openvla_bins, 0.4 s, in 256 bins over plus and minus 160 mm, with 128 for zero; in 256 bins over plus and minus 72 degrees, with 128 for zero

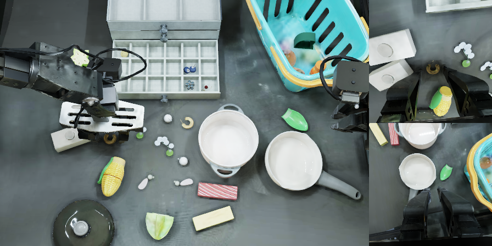R 265 -2 759, -46 25 85, 16 -92 36, 11. L -153 32 885, -2 36 93, 100 4 0, 37. Camera 850, 1 -36 -93

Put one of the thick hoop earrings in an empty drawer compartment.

128 128 128 128 128 128 42 128 128 128 128 129 128 0
